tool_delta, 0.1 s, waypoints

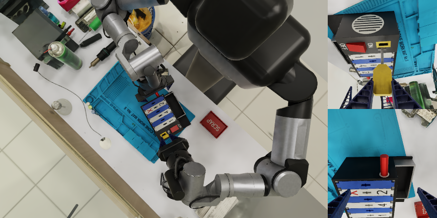R -28 925 136, 9 98 -15, 86 0 50, 103. L 11 880 -50, -26 87 43, -88 -3 -46, 28. Camera 1051, 0 100 8, 100 0 0

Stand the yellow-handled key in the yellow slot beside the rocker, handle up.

R499500499500500500500 L499505507502499496488
